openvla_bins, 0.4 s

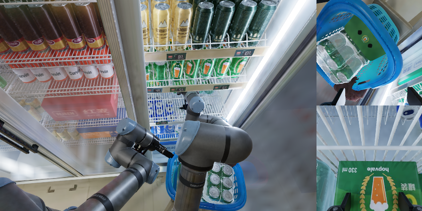R 184 -120 1127, -6 -39 92, -100 6 -4, 70. L 47 244 862, 60 52 61, -57 -27 78, 87. Camera 890, 0 -60 -80

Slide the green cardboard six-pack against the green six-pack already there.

128 126 129 128 128 128 203 130 131 127 125 128 130 255
